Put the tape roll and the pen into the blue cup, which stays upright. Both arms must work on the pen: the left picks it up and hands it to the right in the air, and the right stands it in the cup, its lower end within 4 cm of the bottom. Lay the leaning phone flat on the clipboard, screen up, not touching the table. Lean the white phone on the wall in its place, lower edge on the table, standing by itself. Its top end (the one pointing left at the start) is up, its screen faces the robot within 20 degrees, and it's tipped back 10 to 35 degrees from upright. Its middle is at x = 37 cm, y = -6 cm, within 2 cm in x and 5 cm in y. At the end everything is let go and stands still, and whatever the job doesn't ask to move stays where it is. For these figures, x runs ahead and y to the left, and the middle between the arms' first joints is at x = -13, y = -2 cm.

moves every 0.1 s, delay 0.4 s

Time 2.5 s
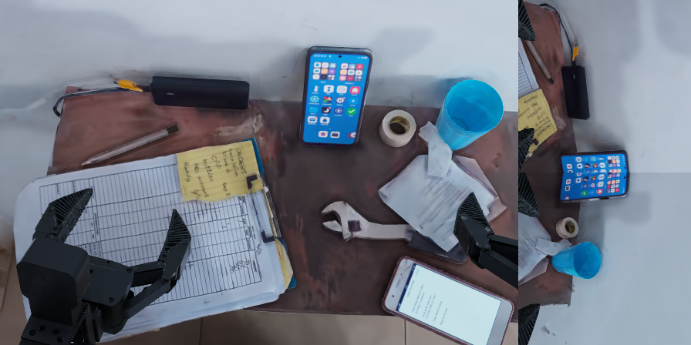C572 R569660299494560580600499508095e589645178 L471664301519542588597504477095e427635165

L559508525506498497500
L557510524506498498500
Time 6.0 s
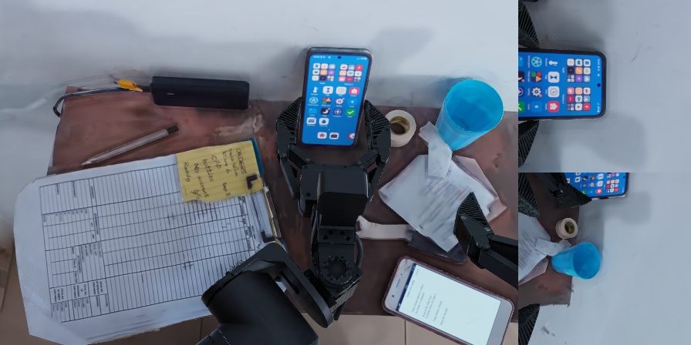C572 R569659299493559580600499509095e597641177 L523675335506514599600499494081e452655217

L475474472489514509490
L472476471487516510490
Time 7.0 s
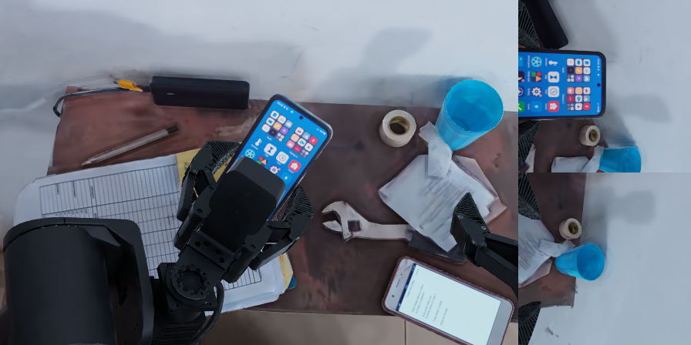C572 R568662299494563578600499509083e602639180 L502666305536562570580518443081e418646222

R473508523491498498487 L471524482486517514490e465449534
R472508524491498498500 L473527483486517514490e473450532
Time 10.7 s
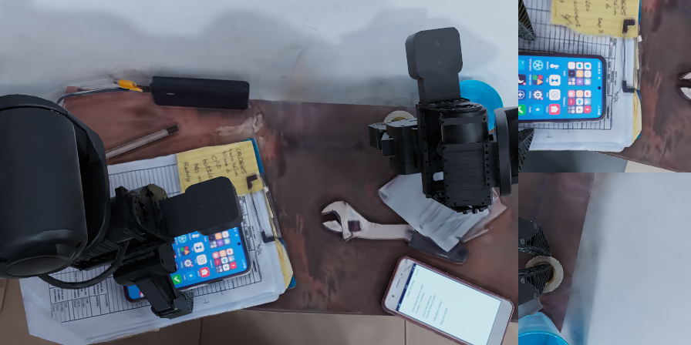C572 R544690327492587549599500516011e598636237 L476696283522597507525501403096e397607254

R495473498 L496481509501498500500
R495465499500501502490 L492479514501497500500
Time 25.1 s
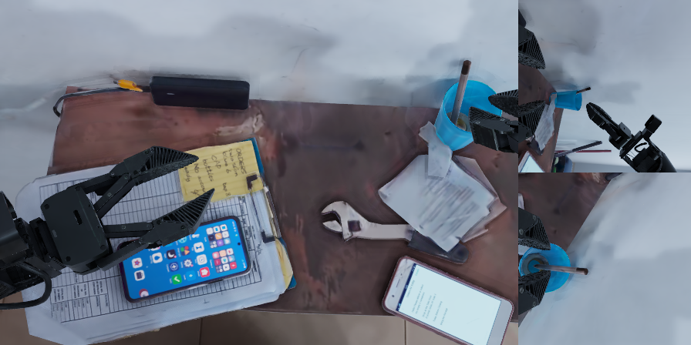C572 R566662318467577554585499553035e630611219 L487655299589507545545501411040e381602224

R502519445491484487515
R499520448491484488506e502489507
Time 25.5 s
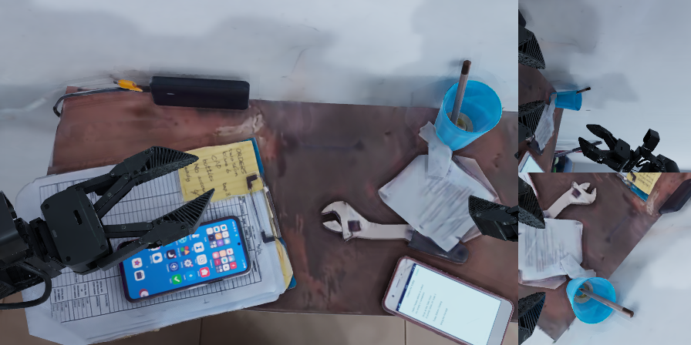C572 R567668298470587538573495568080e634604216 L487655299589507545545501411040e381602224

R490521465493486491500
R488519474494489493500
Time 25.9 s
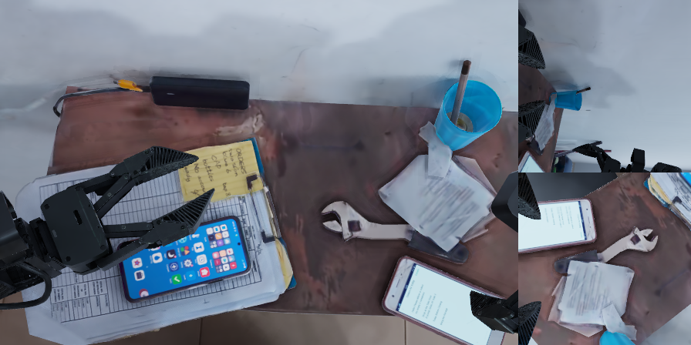C572 R567678276480596519555495584091e634602219 L487655299589507545545501411040e381602224

R498501500
R500499503
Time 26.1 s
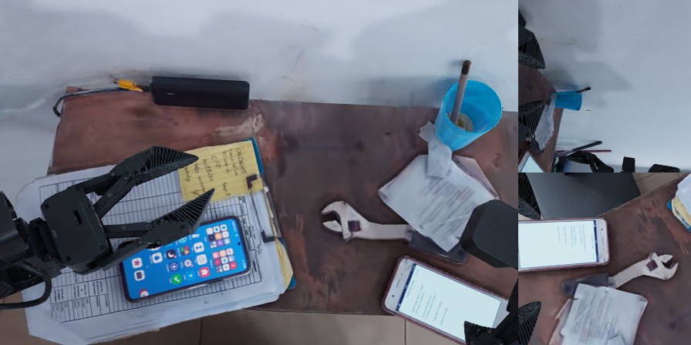C572 R564684267484598510545498589091e631605224 L487655299589507545545501411040e381602224

hold
hold
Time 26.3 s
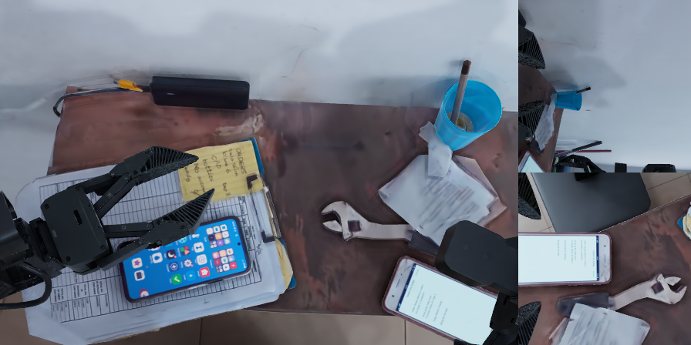C572 R563686265486599507541499591091e630605227 L487655299589507545545501411040e381602224

R500499502
hold
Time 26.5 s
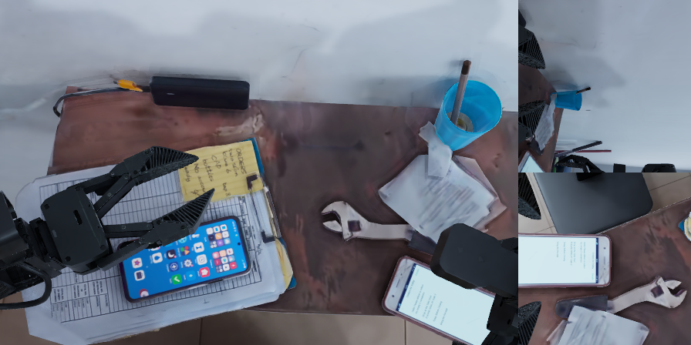C572 R562686265487599508541499591091e630605228 L487655299589507545545501411040e381602224

hold
hold
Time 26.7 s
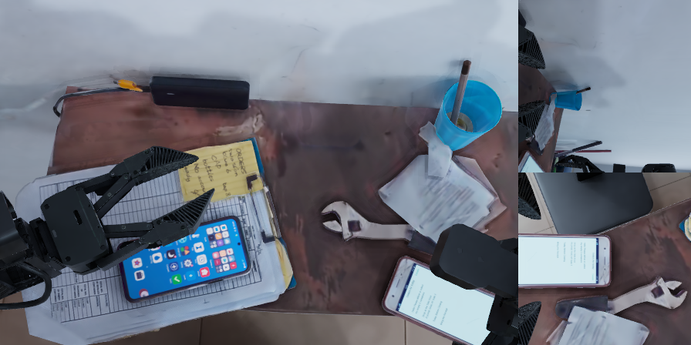C572 R563686265487599508541498591091e630605228 L487655299589507545545501411040e381602224

hold
R500506500
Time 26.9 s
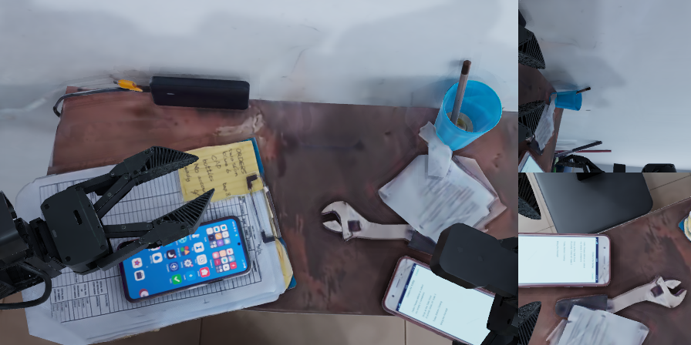C572 R563686265487599508541498591091e630605228 L487655299589507545545501411040e381602224

R499512500500500501500
R497517497
R499520496499501501500
R498519496e502495501
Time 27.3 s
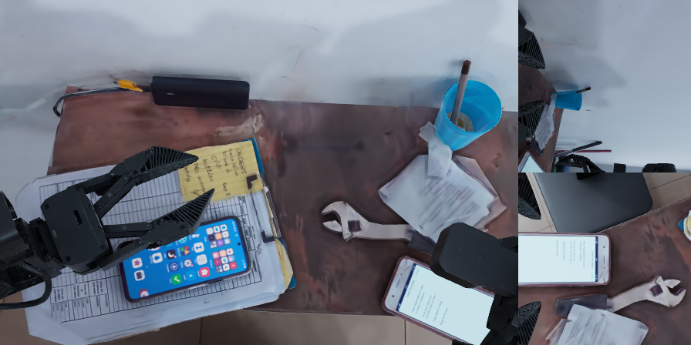C572 R563687266487599509541497591091e630605228 L487655299589507545545501411040e381602224

R500517495e501494504
R503511501
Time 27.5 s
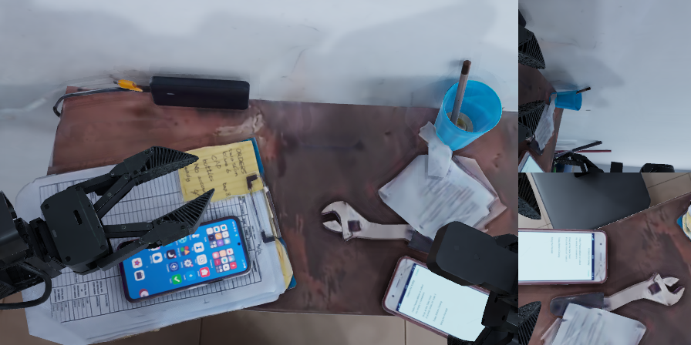C572 R562690267486599509541497591091e630605227 L487655299589507545545501411040e381602224

R501508502
R499504500500500500460
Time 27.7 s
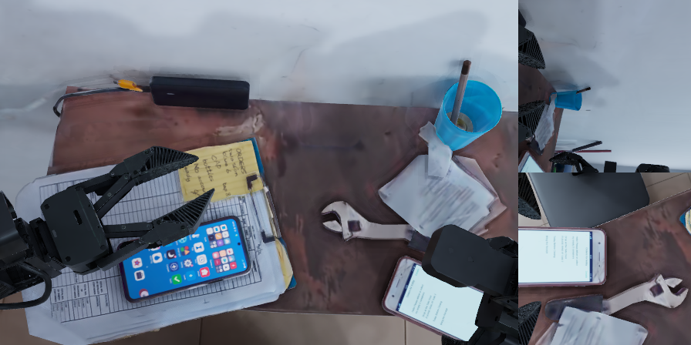C572 R561693266484598509541498591091e630605227 L487655299589507545545501411040e381602224

R499501499500500500460
R499501499500500500460
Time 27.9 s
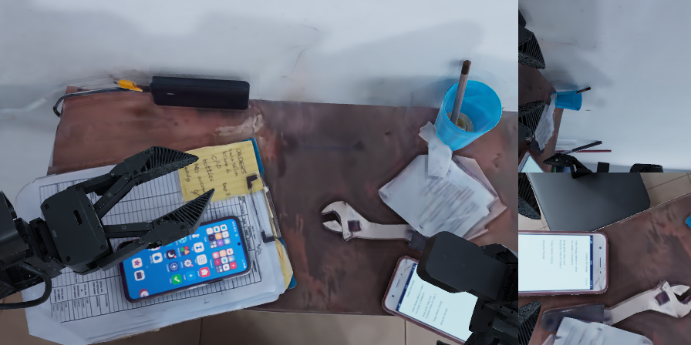C572 R561696266485598509542498591091e630605228 L487655299589507545545501411040e381602224

R499501499500500500460
R500501499500500500460
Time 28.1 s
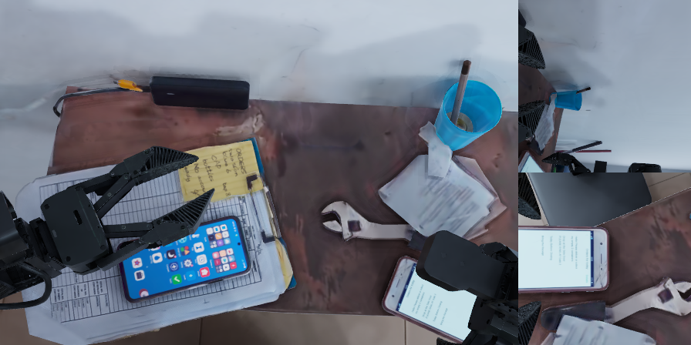C572 R561697266485598509542498591089e630605228 L487655299589507545545501411040e381602224

R500501499499500501460
R499493499
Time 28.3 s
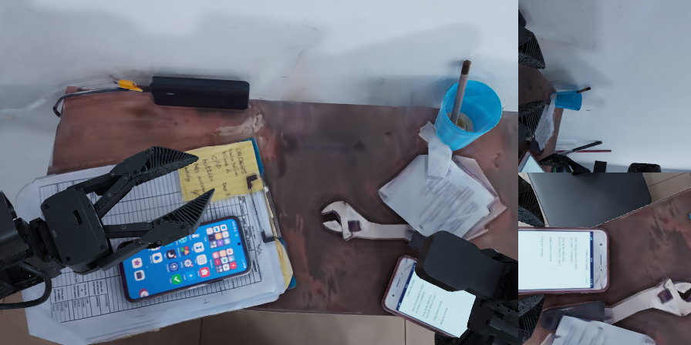C572 R561697266485598509542498591077e630605228 L487655299589507545545501411040e381602224

R499485500500500500490
R497478509505503502490
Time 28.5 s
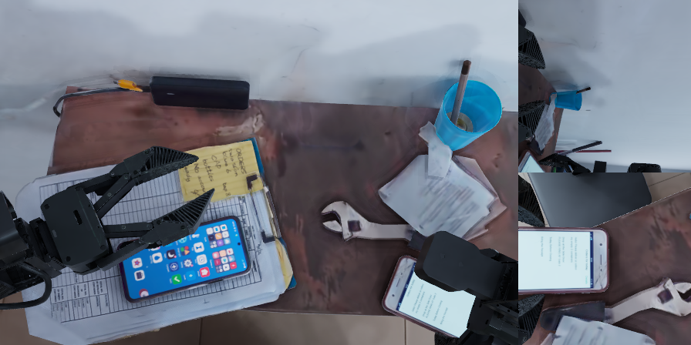C572 R561697266485599509542498591077e630605228 L487655299589507545545501411040e381602224

R493475515507505504490e507483498
R492474518509509506490e509481494
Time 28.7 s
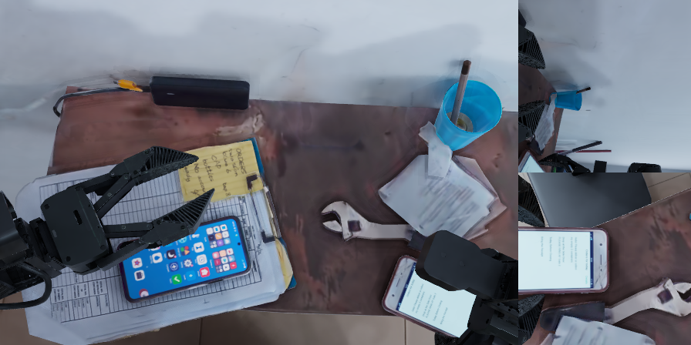C572 R561697265484599507542500591077e630604228 L487655299589507545545501411040e381602224

R490471527513512507490
R487474532516515509490
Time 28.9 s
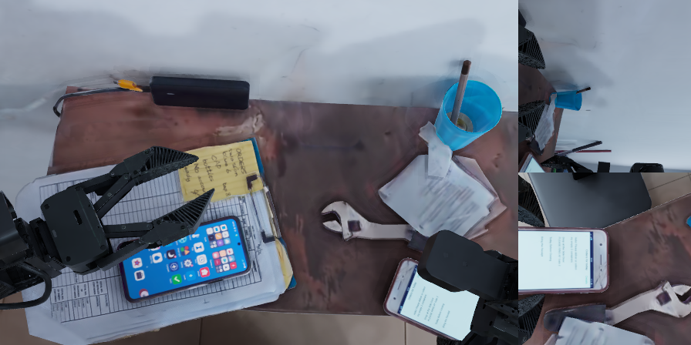C572 R560692267484598511543497590077e631603228 L487655299589507545545501411040e381602224

R483478532517516511490
R483481530517517512490
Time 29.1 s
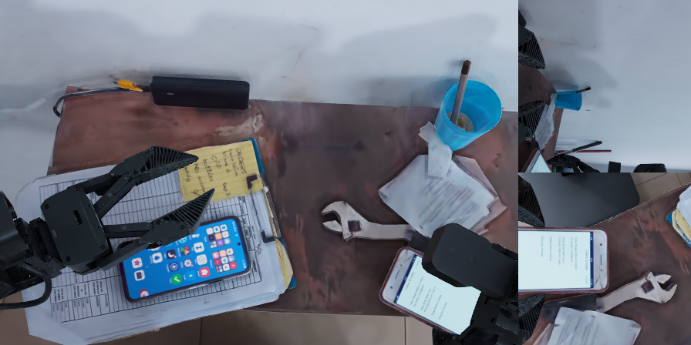C572 R557687270480596517549494587077e632600226 L487655299589507545545501411040e381602224

R482482530517517512490
R480487529516517512490
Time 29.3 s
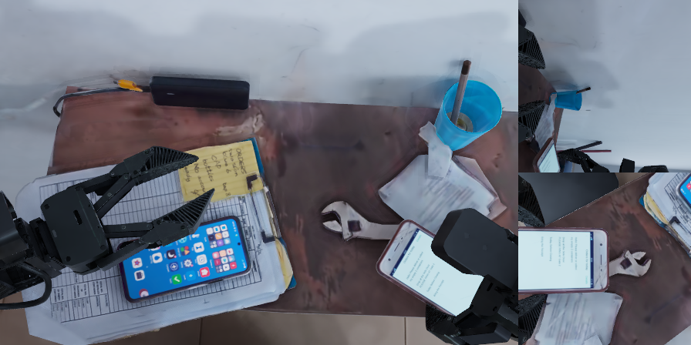C572 R554681278477592532559487580077e634598224 L487655299589507545545501411040e381602224

R477491528516517512490
R473497527516517513490
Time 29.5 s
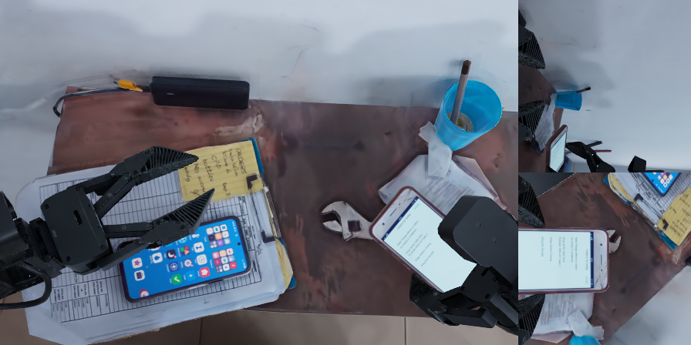C572 R550676287474584548570482570077e635597221 L487655299589507545545501411040e381602224

R471501528516516514490
R469507528516516514490
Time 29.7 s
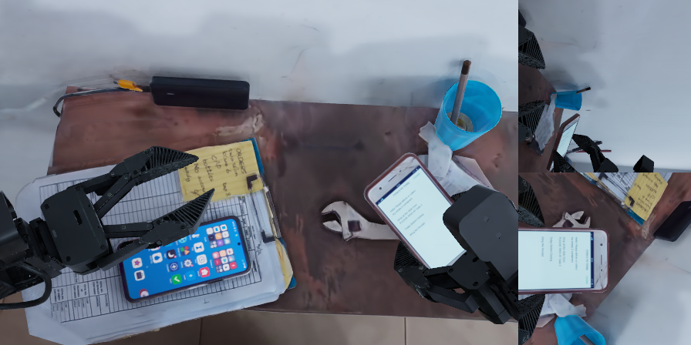C572 R547672295475574563580479557077e634600219 L487655299589507545545501411040e381602224

R469509529516517513490e455564495
R468511528515516513490e447562493
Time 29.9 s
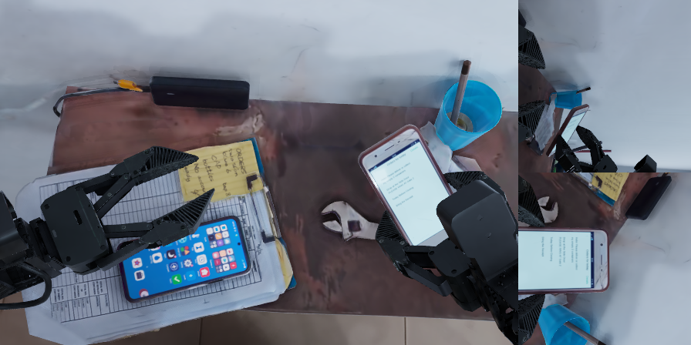C572 R544670301478565573586478546077e632605219 L487655299589507545545501411040e381602224

R470511529514516514490
R476512528512513511490
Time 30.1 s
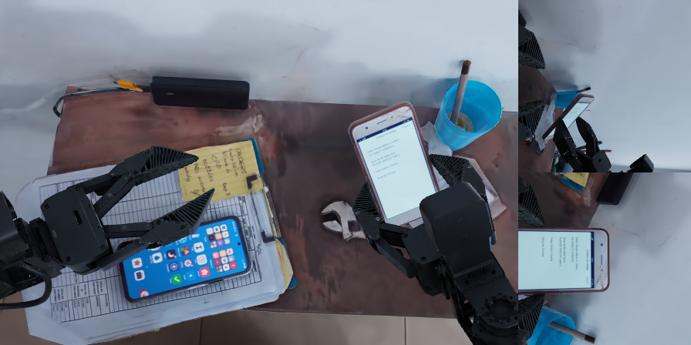C572 R538669311484548586594481528077e625619220 L487655299589507545545501411040e381602224

R479513525510511509490
R486511522507508506490
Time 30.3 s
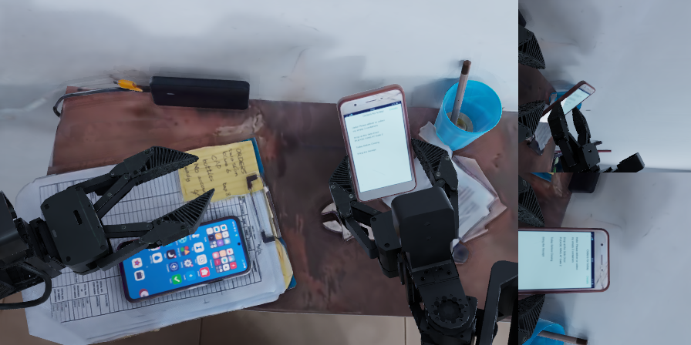C572 R534669316489539592597485518077e618628220 L487655299589507545545501411040e381602224

R489511518504505504490
R495508515502502502490
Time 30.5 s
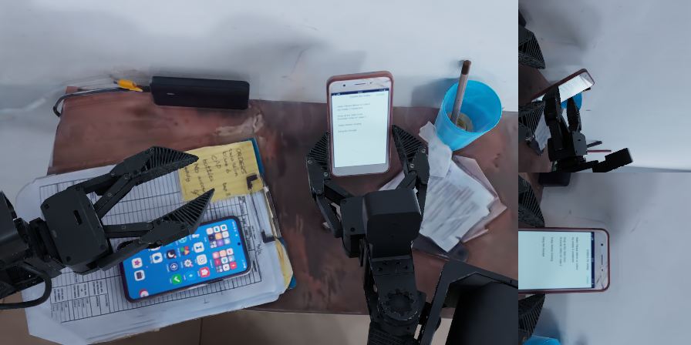C572 R528672324498525597600494504077e605639220 L487655299589507545545501411040e381602224

R498505512
R501500508
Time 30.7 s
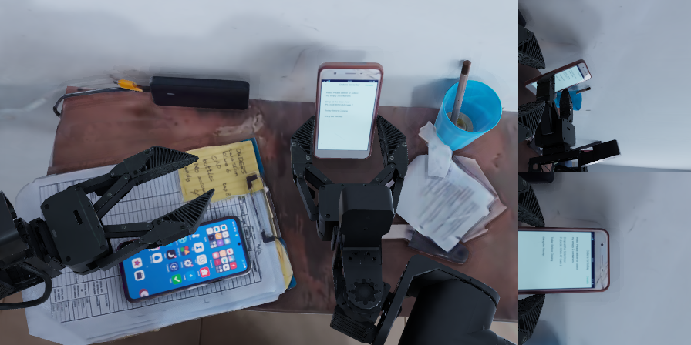C572 R526674329504520598600498497077e597644220 L487655299589507545545501411040e381602224

R500498504
R500496502
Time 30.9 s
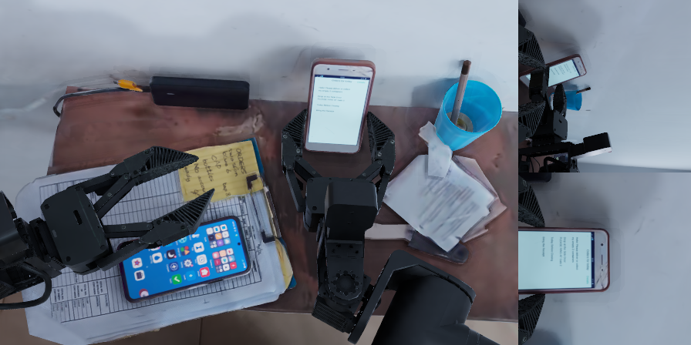C572 R525676331505519598600499495077e593645221 L487655299589507545545501411040e381602224

R499497501
R499497501
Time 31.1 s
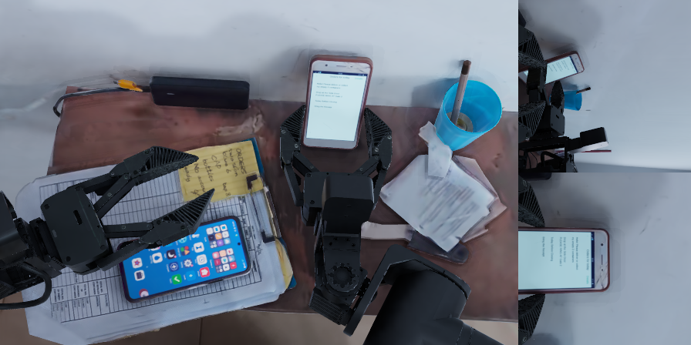C572 R525678333505519598600499495077e592646222 L487655299589507545545501411040e381602224

R500497501
R500497501
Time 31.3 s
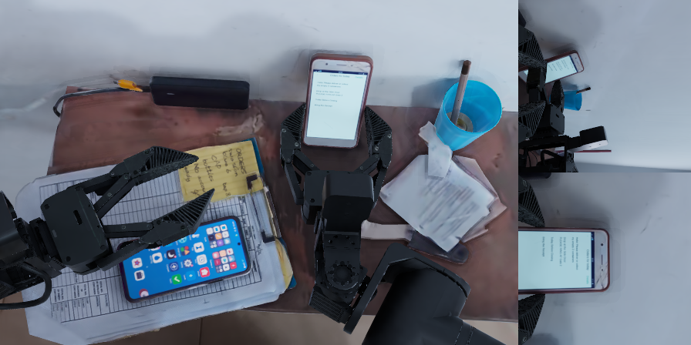C572 R525677334505519598600499495077e591646222 L487655299589507545545501411040e381602224

R500498501
hold
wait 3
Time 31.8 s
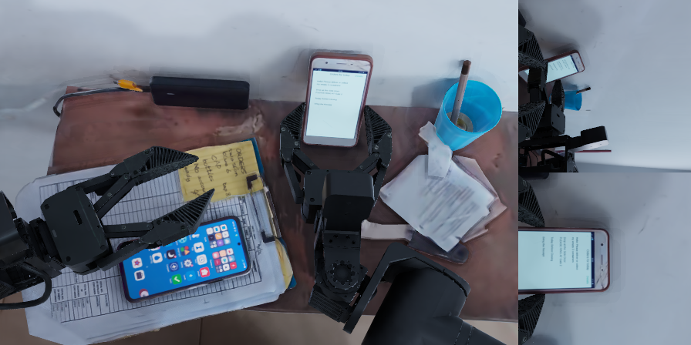C572 R525677334505518598600500495077e591646222 L487655299589507545545501411040e381602224

R500502500
R500505499
R500506499
R499507498499499500490
R498509497499498501490
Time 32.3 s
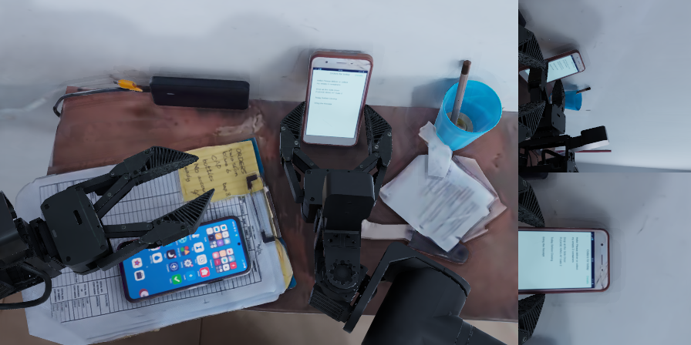C572 R525677334505518598600500495077e591646222 L487655299589507545545501411040e381602224

R499508497
R501510497
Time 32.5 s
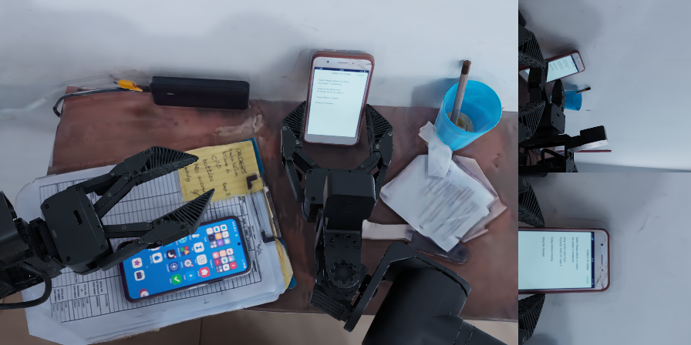C572 R525677334505517598600500495077e591646222 L487655299589507545545501411040e381602224

R500510497
R500508497
